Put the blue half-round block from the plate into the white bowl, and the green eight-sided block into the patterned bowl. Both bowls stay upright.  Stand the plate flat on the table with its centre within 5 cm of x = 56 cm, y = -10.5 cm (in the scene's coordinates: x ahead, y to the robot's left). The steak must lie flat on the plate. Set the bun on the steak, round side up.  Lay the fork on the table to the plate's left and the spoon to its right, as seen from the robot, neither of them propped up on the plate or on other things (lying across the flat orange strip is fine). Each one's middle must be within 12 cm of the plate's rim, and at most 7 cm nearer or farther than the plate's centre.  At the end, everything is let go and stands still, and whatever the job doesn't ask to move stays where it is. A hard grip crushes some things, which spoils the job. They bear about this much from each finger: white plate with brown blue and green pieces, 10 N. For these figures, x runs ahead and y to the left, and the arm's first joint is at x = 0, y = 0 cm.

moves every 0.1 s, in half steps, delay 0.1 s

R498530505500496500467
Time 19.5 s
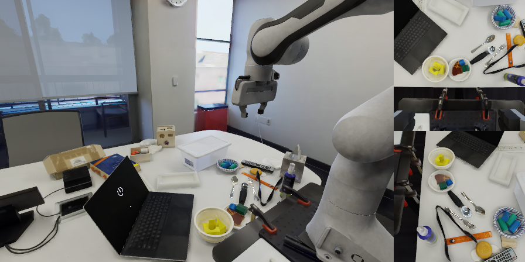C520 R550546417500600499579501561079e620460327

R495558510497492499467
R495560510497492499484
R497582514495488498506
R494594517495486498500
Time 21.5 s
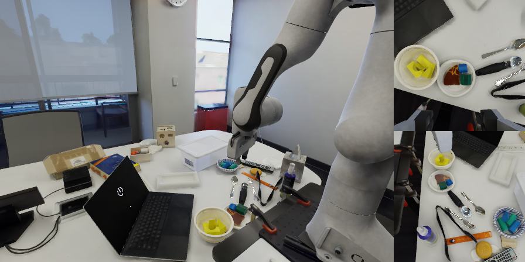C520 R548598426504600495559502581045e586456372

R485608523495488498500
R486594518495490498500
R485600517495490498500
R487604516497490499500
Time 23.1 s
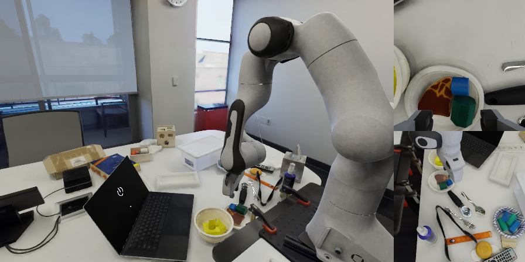C520 R545641431507599492548503588045e560486406

R498536501
R498536501
R498536501
R498532501
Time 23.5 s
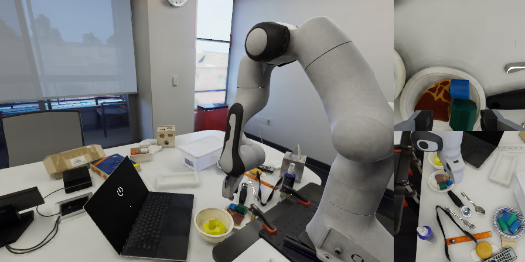C520 R545643431508599492548503588045e559489407

R498526501
R498522501
R498518501
R498516501
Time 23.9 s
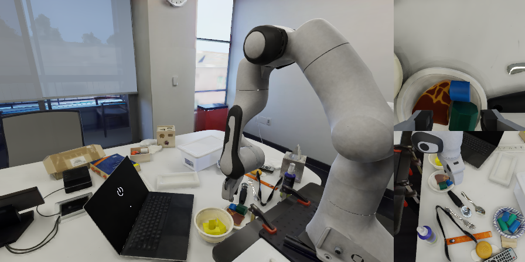C520 R545645431508599492548503588045e558490408

R498516501
R500516500
R501514502
R503512501
R501508502
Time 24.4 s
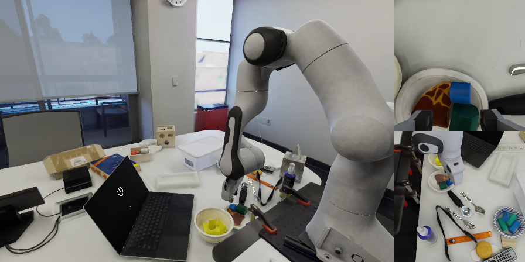C520 R545646431507599492548504588045e558491409

R500504500
hold
hold
hold
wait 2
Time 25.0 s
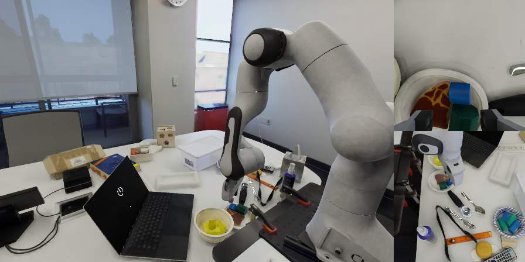C520 R545646431507599492548504588045e558492409

hold
R501514502503500503500
R500526504507500506500
R500540504509500507500
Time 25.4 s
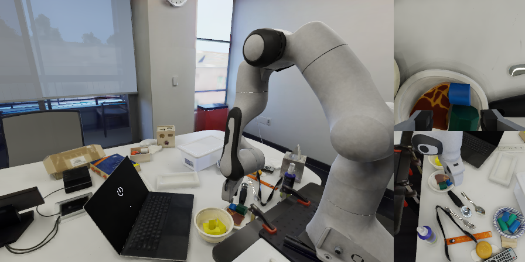C520 R545647432506600493548504588045e558493410

R501546502509500507500
R501546502507500506500
R499540503
R497532503
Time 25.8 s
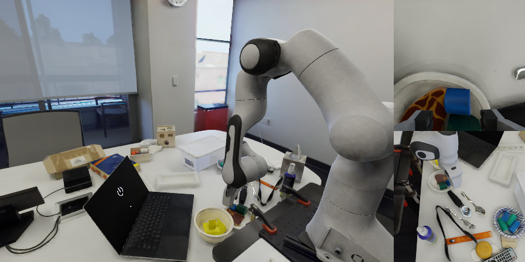C520 R546653432502600497548501588045e558499413

R496524506
R496520506
R495514504
R495514504
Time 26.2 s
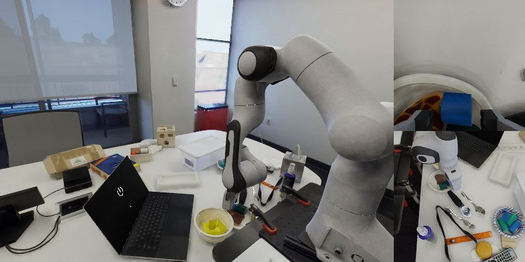C520 R546657432502600498548501588045e557503415

R497516503
R497512503
R497508503
R497504503
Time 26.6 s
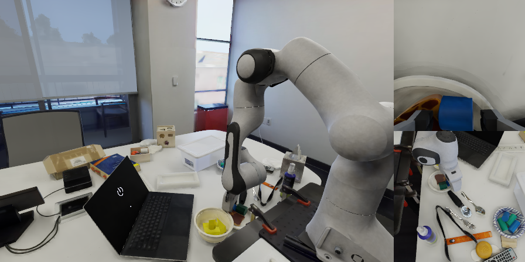C520 R546659432502600498548501588045e556505416

R497500503
R497498503
hold
hold
hold
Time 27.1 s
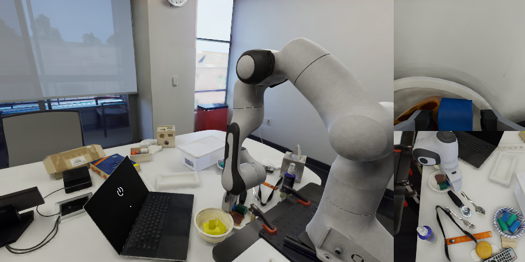C520 R545659432501600498548501588045e556505416

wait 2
R499500498500498500495
R499500498500498500495
R499500498500498500494
R499500498500500500494
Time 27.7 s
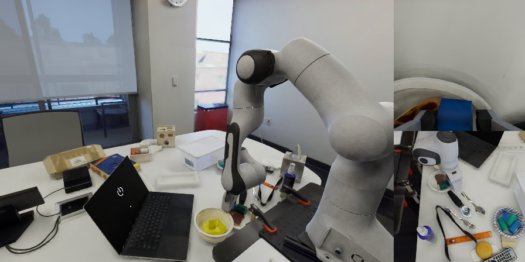C520 R545659432501600498548501588037e556505416

R499500498500500500495
R500500500500500500494
R500500500500500500494
R500500500500500500495
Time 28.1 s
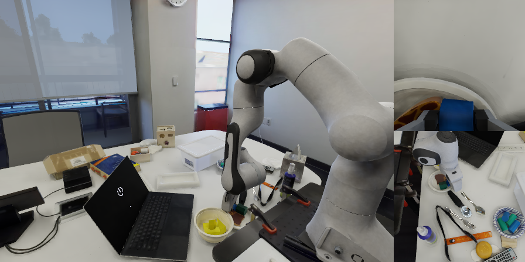C520 R545659432501600498548501588031e556505416

R500500500500500500495
R500500500500500500507
hold
hold
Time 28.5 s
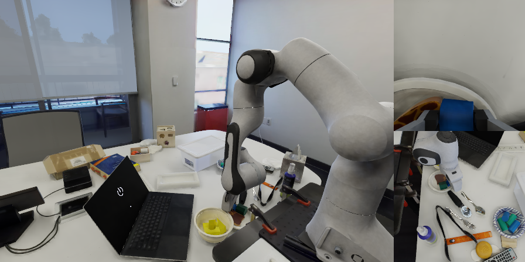C520 R545659432501600498548501588030e556505416

hold
R502480499
R503462497
R505420496
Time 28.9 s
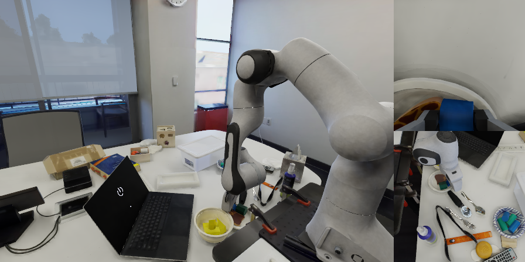C520 R545659432501600498547501588030e557504416

R506380493
R490352474499510496500
R477336451496520495500
R478370449495518493500
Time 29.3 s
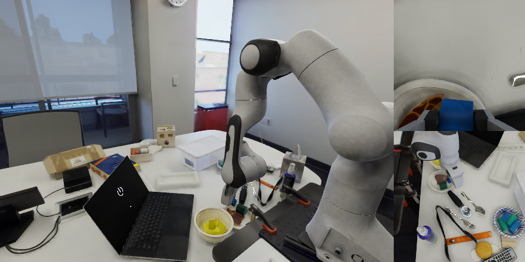C520 R543649433500600499549501587030e558497412

R464404435495526493500
R454440426494534491500
R454464428494536491500
R445478425494538491500
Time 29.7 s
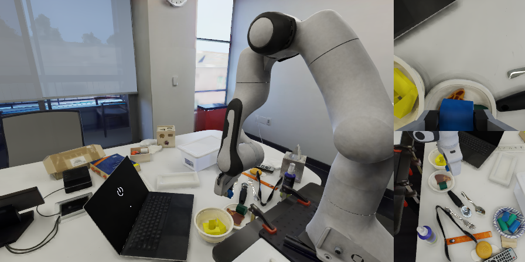C520 R537637427501600498558501581030e557484402

R440482425494540491500
R443480437494538491500
R437486439495538493500
R434492440495540493500
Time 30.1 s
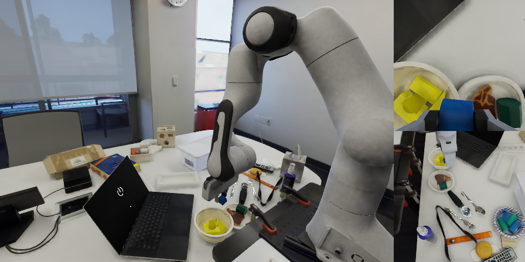C520 R526637416504600495572500569030e550484393

R439496444495538493500
R452524454495532493500
R467546466496524495500
R480564476496520495500
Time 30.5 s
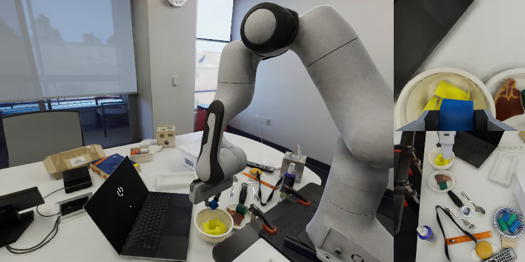C520 R518637410505600494581500559030e545484388

R489566483496516495500
R491562488499512496500
R493552492499510498500
R493542492500510500500
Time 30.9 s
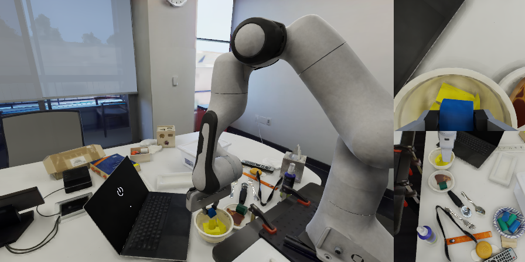C520 R517647408507599492583499556030e541492390

R493532492500508500500
R493524492501508502500
R493520494501508502500
R495520493500508500500
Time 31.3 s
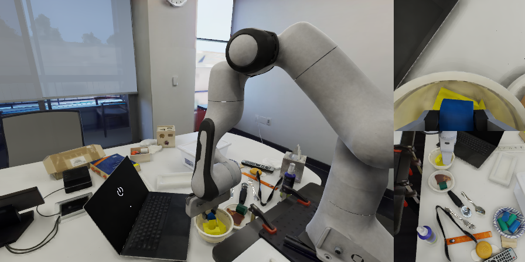C520 R517651408507599492583499556030e538496392

R496520495500508500500
R496518495500508500500
R496514495500508500500
R496508495498508501500
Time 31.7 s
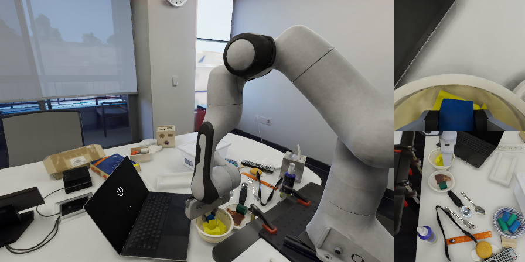C520 R517653408507599492583498556030e537498392

R496504495498508501500
R496502495498508501500
R498500494500508500500
R497500493500508500500
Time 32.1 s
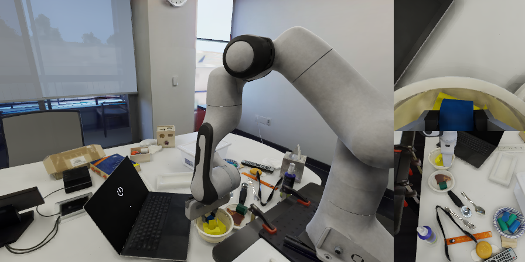C520 R517654408507599492583499555030e537499393

R497500493500508500500
R497500493500508500500
R497500493500508500500
R497500493500508500500
R497500493
R498500494
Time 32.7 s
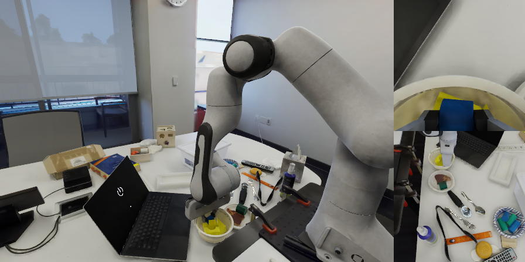C520 R517654408507599492585499553030e537499393

hold
hold
hold
hold
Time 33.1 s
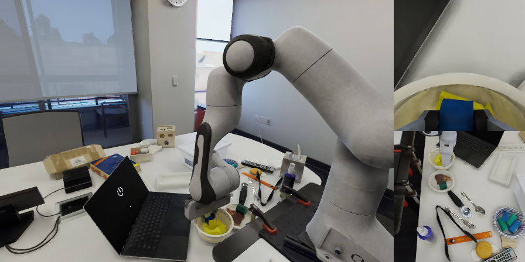C520 R516654407506599492585499552030e537499392

hold
hold
hold
R501500504
